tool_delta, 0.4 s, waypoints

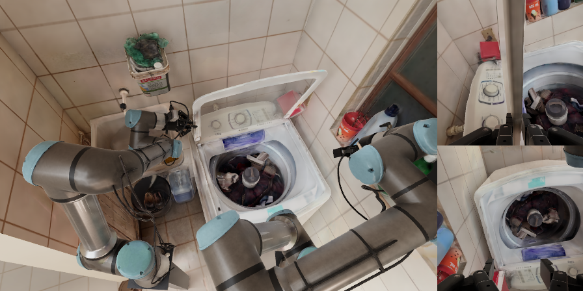R 426 652 412, -5 90 43, -99 -1 -11, 62. L -122 869 714, 75 57 34, 17 33 -93, 15. Camera 1737, 0 83 56, 100 0 0

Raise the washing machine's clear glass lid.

R500500500500500500501 L503533503509499513500
